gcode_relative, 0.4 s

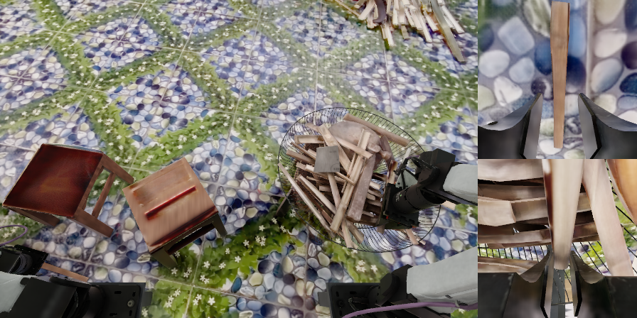R 192 -409 306, 7 -3 -100, -39 -92 0, 18. L 97 669 56, 9 38 -92, 97 -26 -1, 40. Camera 23 4 986, 47 -1 -88, 0 -100 2

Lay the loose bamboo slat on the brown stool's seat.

T1 G91 G1 X0.0 Y0.0 Z0.0 A0.0 B0.0 C0.0 S0.0
T2 G91 G1 X-0.3 Y0.0 Z-10.9 A0.0 B0.2 C-0.3 S38.9
